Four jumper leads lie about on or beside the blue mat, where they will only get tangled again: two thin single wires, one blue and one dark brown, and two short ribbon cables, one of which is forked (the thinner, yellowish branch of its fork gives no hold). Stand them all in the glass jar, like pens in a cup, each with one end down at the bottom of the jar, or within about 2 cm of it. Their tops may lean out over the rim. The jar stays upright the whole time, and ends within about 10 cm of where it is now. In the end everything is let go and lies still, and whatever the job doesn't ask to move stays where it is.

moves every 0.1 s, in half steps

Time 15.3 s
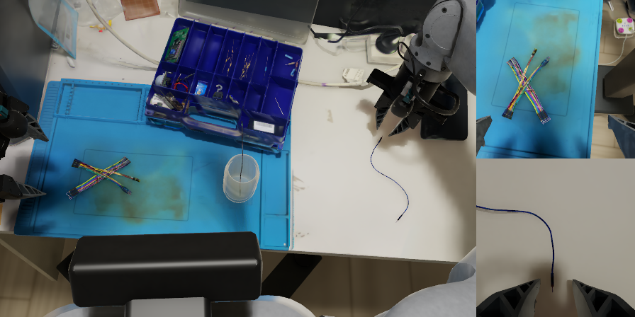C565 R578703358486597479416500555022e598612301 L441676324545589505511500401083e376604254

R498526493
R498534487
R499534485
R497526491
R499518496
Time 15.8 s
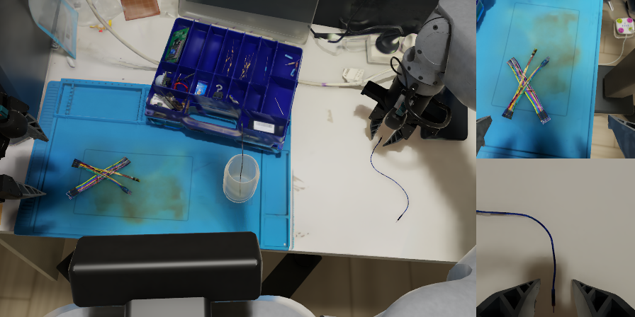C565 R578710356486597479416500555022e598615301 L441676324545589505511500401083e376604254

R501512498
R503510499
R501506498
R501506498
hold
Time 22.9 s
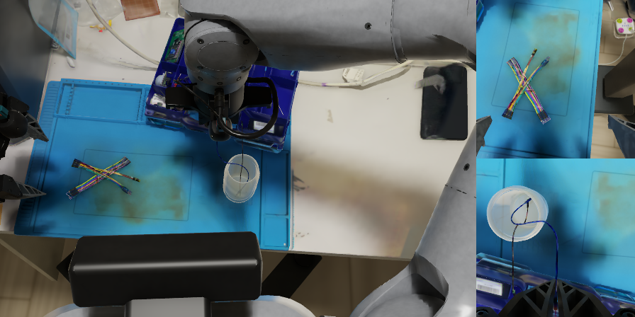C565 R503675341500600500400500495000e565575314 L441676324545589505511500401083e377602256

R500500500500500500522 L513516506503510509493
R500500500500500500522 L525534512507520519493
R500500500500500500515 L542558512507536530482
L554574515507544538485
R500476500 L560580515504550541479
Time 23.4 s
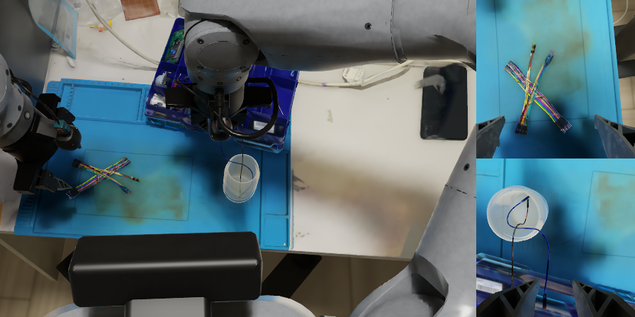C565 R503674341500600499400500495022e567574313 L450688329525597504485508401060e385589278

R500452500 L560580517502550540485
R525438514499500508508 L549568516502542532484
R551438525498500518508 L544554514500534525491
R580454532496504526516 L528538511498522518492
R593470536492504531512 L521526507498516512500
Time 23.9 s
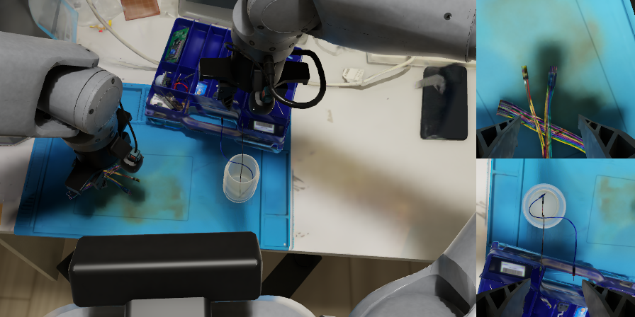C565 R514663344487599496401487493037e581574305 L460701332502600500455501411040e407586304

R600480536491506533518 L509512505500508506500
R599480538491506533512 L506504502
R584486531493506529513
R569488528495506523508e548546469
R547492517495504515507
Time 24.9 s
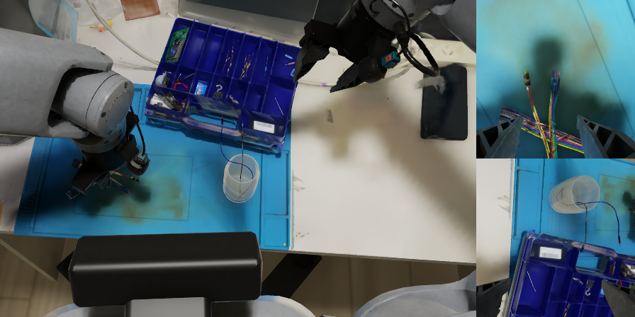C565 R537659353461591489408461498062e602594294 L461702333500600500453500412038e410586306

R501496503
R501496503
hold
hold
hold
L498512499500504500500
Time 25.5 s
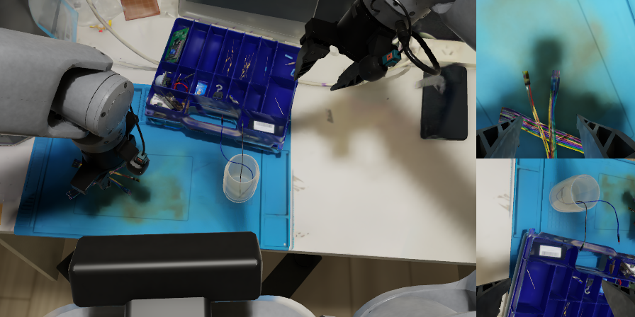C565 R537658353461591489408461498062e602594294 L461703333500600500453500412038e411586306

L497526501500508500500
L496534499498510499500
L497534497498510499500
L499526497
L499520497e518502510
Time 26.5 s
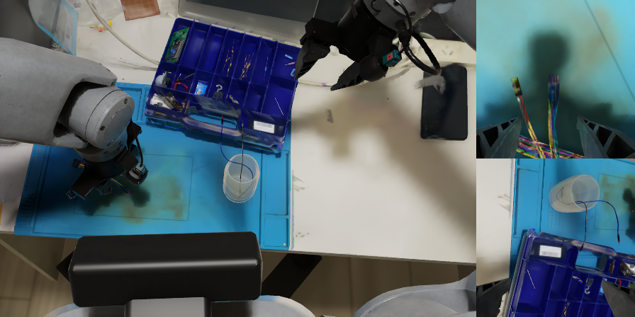C565 R537658353461591489408461498062e602594294 L461711333501600500447500415031e414589309

L501502498499500502462
L501502498499500502476
L501502498500500500493
L501500498500500500493
L500500500500500500493
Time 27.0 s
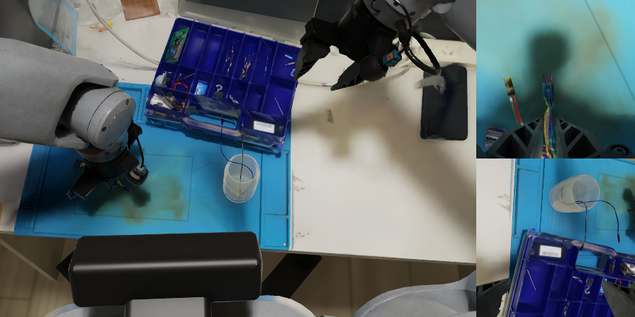C565 R537658353461591489408461498062e602594294 L461711333500600500447500415008e415589310

hold
hold
hold
hold
hold
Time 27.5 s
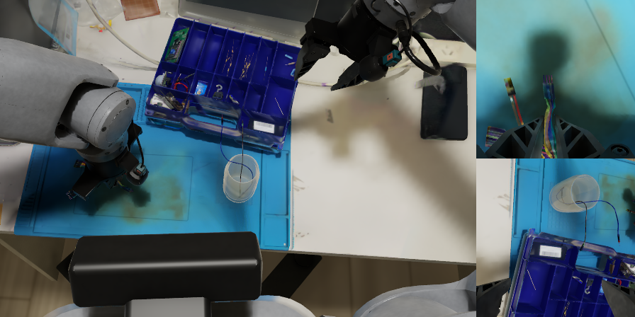C565 R537658353461591489408461498062e602594294 L461711333500600500447500415008e415589310

hold
hold
hold
hold
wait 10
L500482500
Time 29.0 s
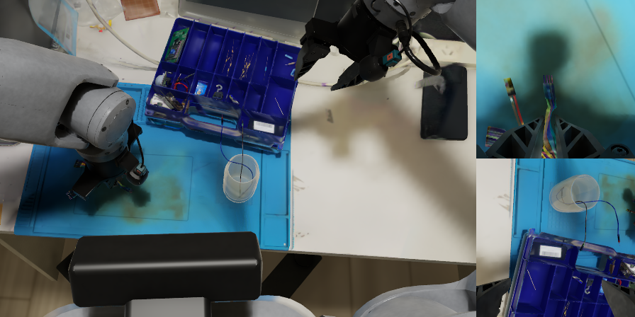C565 R537658353461591489408461498062e602594294 L461711333500600500447500415008e414588309

L500462500
L524436497500498485493
L547422492500496473493
L564424489499494464493
L576432487499494458493
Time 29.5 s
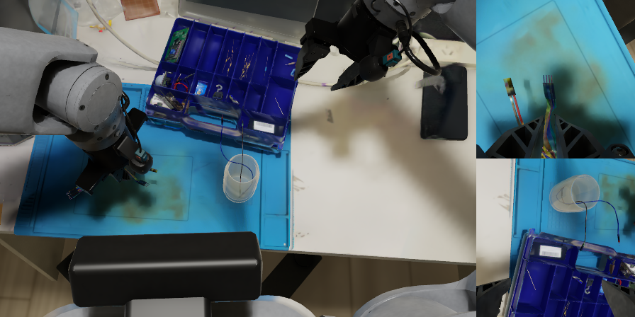C565 R537658353461591489408461498062e602594294 L471695330520598498450509414008e406583302

L576436487500490456493
L575438489500488456493
L573440490500486456493
L569442489499484458493
L564444491498482460493
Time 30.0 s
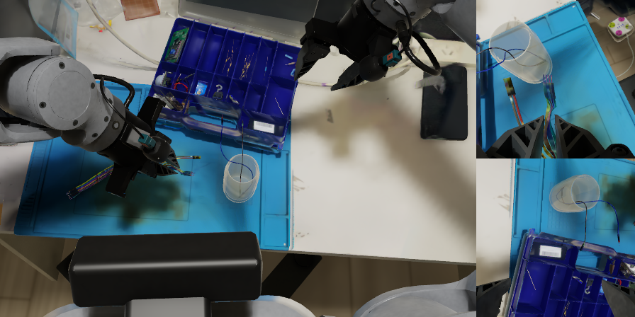C565 R537658353461591489408461498062e602594294 L490680327556583502468524408008e395588293

L563444493496480459493
L558448496496478461493
L554452496495476463493
L551456500495474465493
L546460500494472467493
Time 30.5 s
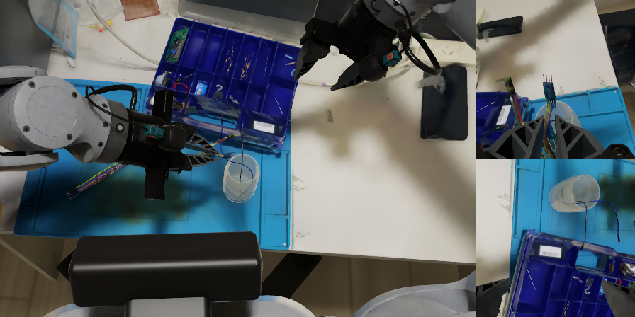C565 R537658353461591489408461498062e602594294 L504667327579559516499527404008e389595289

L541466503491472468493
L537470503491472468493e504504508
L531478508491468470493e512498516
L526486504489468475493
L524494504486468477493
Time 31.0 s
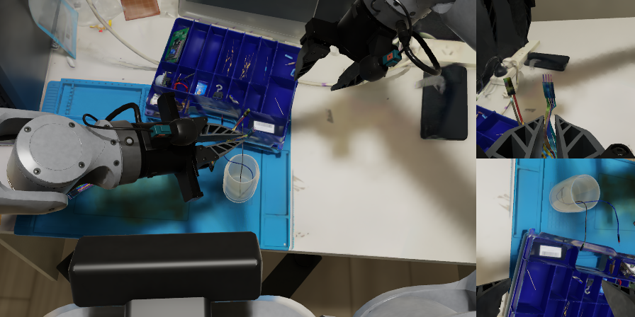C565 R537658353461591489408461498062e602594294 L512660331585538537534515407008e390598291

L524496504487468475493
L518500502488474479493e530500537
L515502499490480484493e536486539
L508504501497488491493
L508504496496494492493
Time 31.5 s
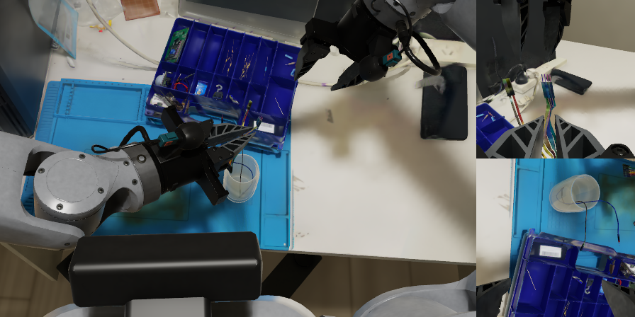C565 R537658353461591489408461498062e602594294 L516659332581528552554501416008e395601297

L503504499e516488516
Le515482513
hold
hold
hold
hold
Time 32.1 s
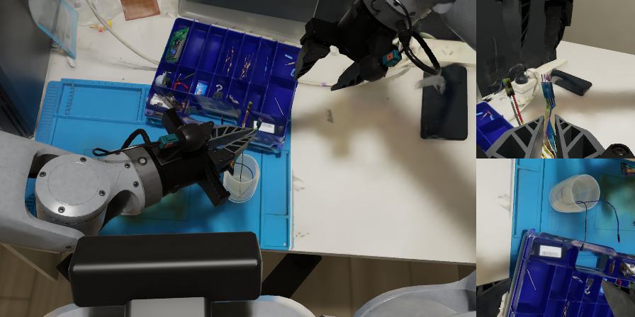C565 R537658353461591489408461498062e602594294 L516659332581527552554500416008e397599300

L510510507501502496493
L517518514504504493493
L520526515507506492493e542504539
L522528516506506489493e552498542
L517526512506506496493
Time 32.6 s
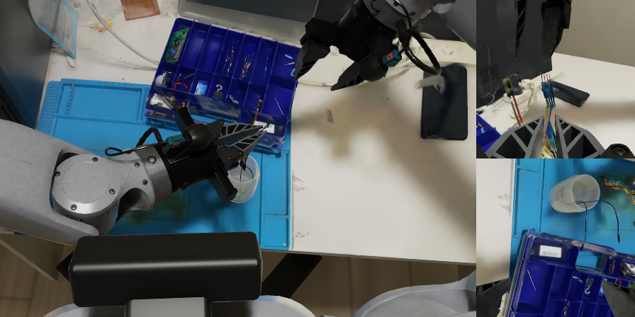C565 R537658353461591489408461498062e602594294 L520663335585519550551500414008e404601306

L512520508503504497493
L505508504e523492514
L502504501e518486510
hold
hold
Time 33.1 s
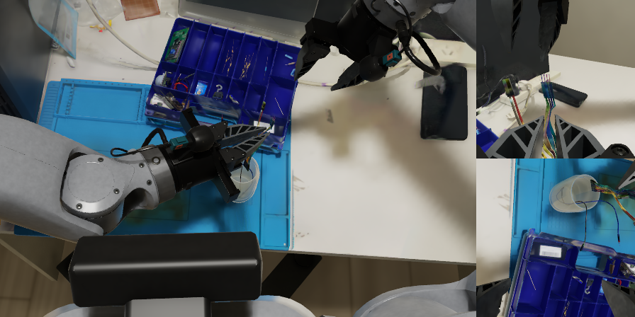C565 R537658353461591489408461498062e602594294 L522665336585517549550500413008e409601309

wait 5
L498514499
L499526497
L497548495e537510522
L496560492e548512528
L497568489
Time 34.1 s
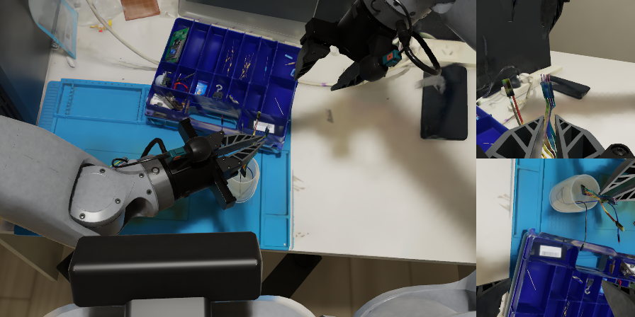C565 R537658353461591489408461498062e602594294 L521674336585516549550500413008e415603312

L495566488
L496556492
L496546492e543514518
L500530494e541502517
L501524492
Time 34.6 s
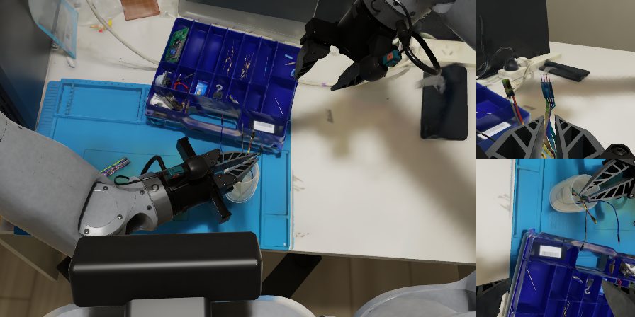C565 R537658353461591489408461498062e602594294 L520685335585517549550500414008e422609316

L501512496
L501506496
hold
hold
L501500498500500500520
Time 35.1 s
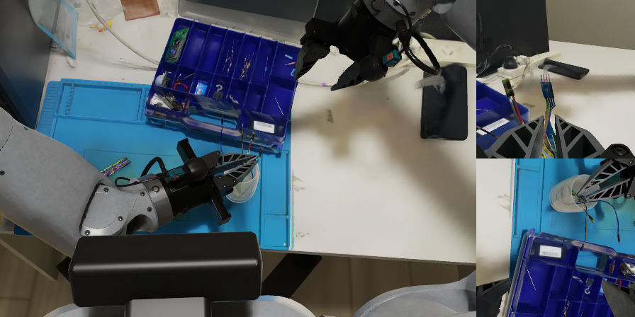C565 R537658353461591489408461498062e602594294 L520686334585517549550500413009e423609316

L500500500500500500520
L501500498500500500515
hold
hold
hold
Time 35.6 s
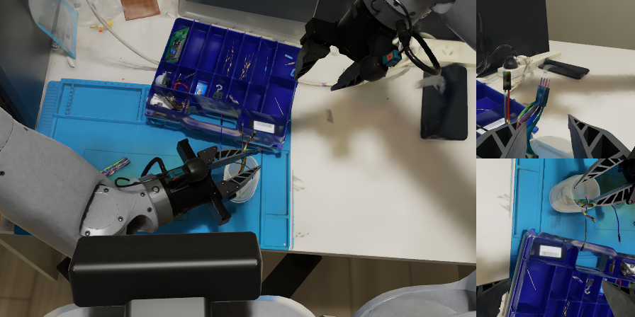C565 R537658353461591489408461498062e602594294 L520686334585517549550500413026e423609316

hold
hold
hold
L481486488
L464474474
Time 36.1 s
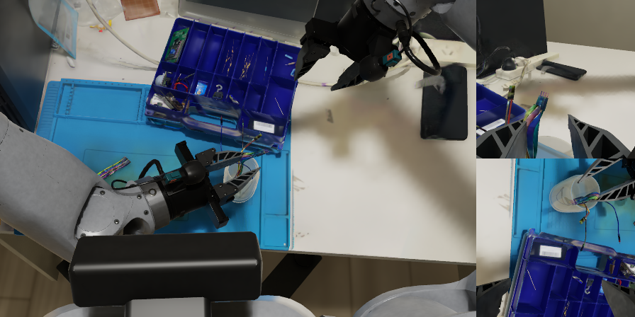C565 R537658353461591489408461498062e602594294 L518684332586517549549500413026e421606315

L425480472493498508500
L400492472488498517500
L400508497479496533500e442402452
L412522518470496547500e467386452
L426516533470496547500
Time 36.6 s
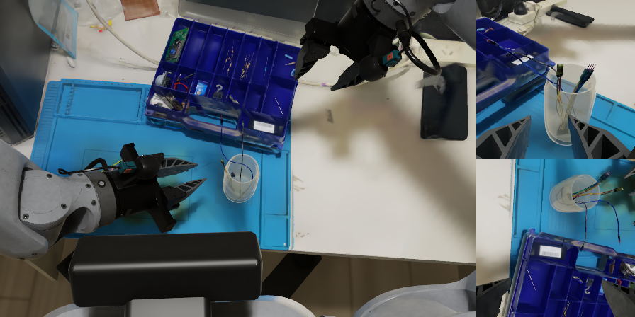C565 R537658353461591489408461498062e602594294 L496688329576550543551496414026e412587307

L435516534472498548500
L437520532471498550500
L438520537471496550500
L441518540472498548500
L442520538474498548500e551472506
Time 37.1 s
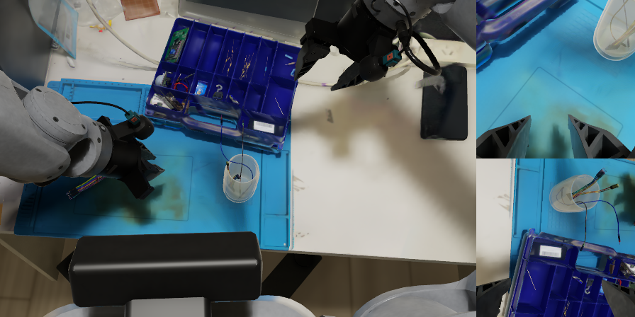C565 R537658353461591489408461498062e602594294 L478696334542588523556495418026e421569303

L441522540473496550500e560488517
L444522537471496550500
L456520532478498541500
L464518526483498532500
L476514517489498522500
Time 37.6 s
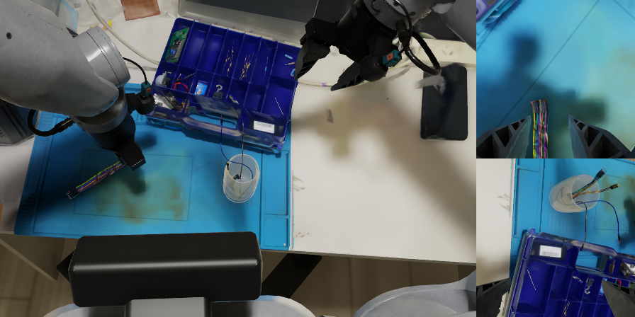C565 R537658353461591489408461498062e602594294 L465701341505600503560499420026e436570308

L485508514493498515500
L492504506496498507500
L498502506
hold
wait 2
L499512502
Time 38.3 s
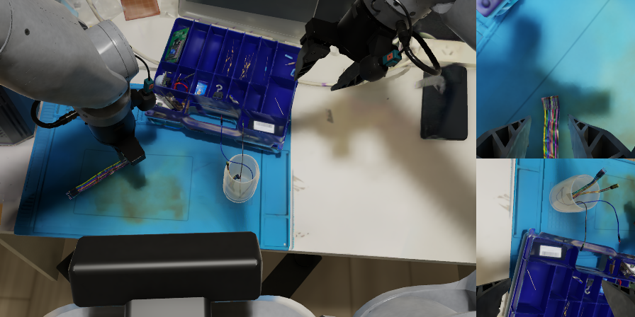C565 R537658353461591489408461498062e602594294 L463703342500600500561500421026e439572310

L498526499
L496534499
L498532499
L497524501
L499518502
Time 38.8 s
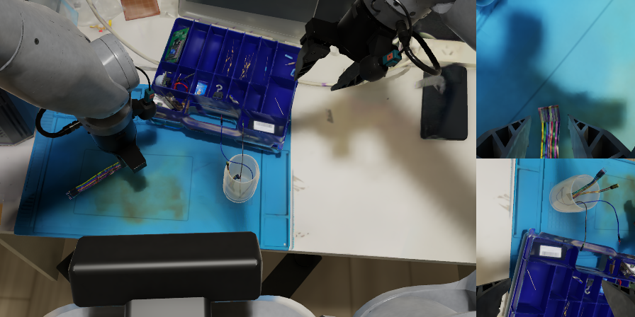C565 R537658353461591489408461498062e602594294 L463709342501600500561499421026e439576312

L499512502
L499508502
L499506502
L499504502
L499502502500502500473
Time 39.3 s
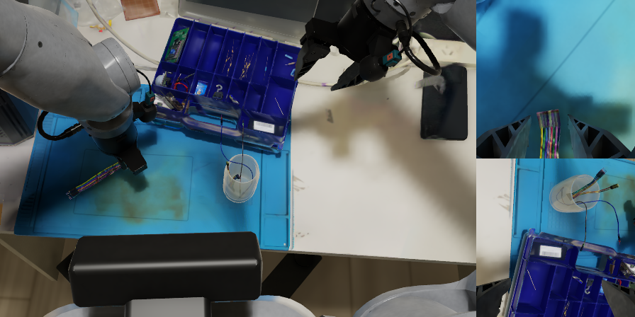C565 R537658353461591489408461498062e602594294 L463711342501600500561499421021e440578313

L499502502500502500473
L499500502500500500486
L500500500500500500486
L500500500500500500486
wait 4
L500480500
L500462500
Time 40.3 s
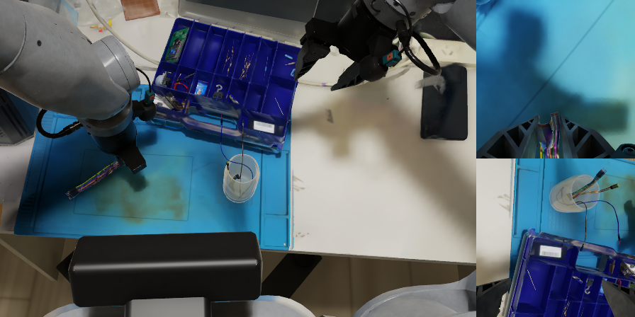C565 R537658353461591489408461498062e602594294 L463709342500600500560500420015e439576312

L515434500504504489490
L532414498506510475490
L542414499510512463490
L547422496512514458490e415470452
L547426492512514458490e412482453
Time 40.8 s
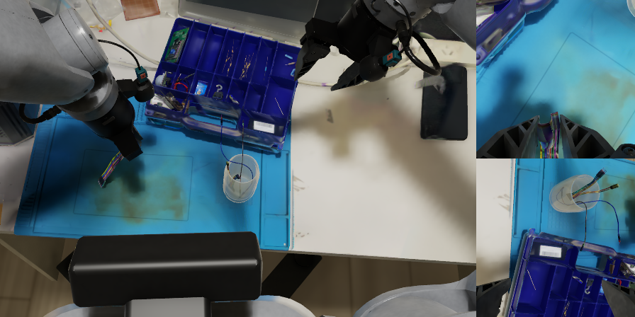C565 R537658353461591489408461498062e602594294 L472690341527596505550491414015e426566302

L551426493512514458490
L550426495514514458490
L548426494514512456490
L547428492516512457490
L546430494515512459490
